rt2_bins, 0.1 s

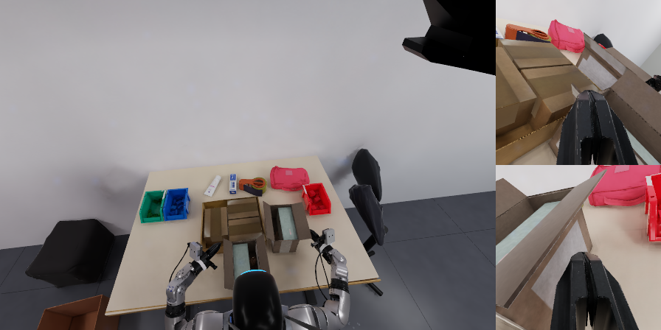R 351 -279 114, 89 43 -14, 38 -88 -29, 0. L 276 130 190, 73 -68 -7, -60 -68 42, 0. Camera -82 9 1015, 70 -2 -71, -5 -100 -2

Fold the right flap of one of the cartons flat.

0 129 133 137 128 127 133 255 127 129 123 129 129 126 255
